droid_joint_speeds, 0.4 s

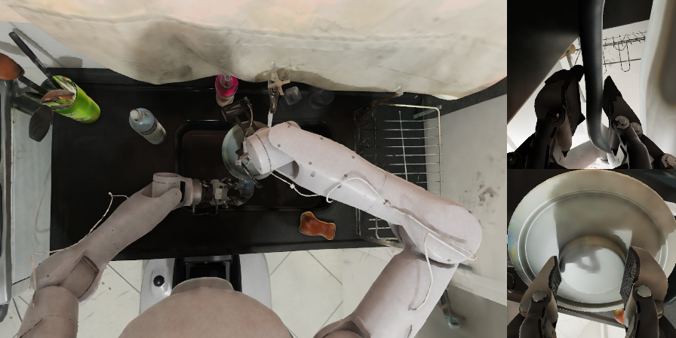R joints 20 -55 -21 -100 16 38 62, 432 -115 290, 16 7 -98, 42 -91 0, 60. L joints 58 -74 -28 -67 -84 35 -28, 309 -117 138, -3 -97 -24, 98 -8 20, 16. Camera 306 -8 1079, 8 -14 -99, -1 -99 14

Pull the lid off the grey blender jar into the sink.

[0.09, 0.00, 0.03, -0.01, 0.03, 0.00, 0.10, 0.84, 0.00, 0.00, 0.00, 0.00, 0.00, 0.00, 0.00, 1.00]
